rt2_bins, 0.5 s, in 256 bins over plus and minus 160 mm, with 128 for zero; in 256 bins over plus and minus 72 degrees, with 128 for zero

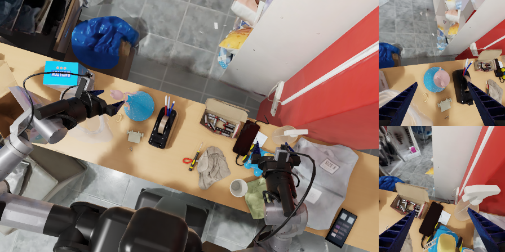R 440 -318 254, 79 21 -58, 25 -97 -1, 103. L 433 306 265, 61 -36 -71, -18 -93 31, 103. Camera 307 -56 1338, 10 5 -99, 30 -95 -2

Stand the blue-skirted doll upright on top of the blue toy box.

0 128 128 128 128 128 128 0 143 118 110 128 128 127 0
